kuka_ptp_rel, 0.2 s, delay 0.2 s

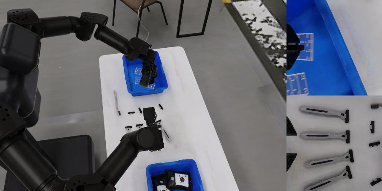R joints -63 -45 75 -94 -14 38 60, 479 -138 122, 0 38 -92, 100 1 1, 29. L joints -69 33 -88 -62 -23 10 -71, 559 278 55, 8 19 -98, -91 41 0, 12. Camera 377 -625 1163, 9 59 -81, 99 -16 0

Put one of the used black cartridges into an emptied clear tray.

R: GRIP(29.7)
L: PTP_REL {A1 0.19, A2 -0.30, A3 -0.09, A4 0.67, A5 -0.02, A6 -0.26, A7 0.35}
L: GRIP(0.0)
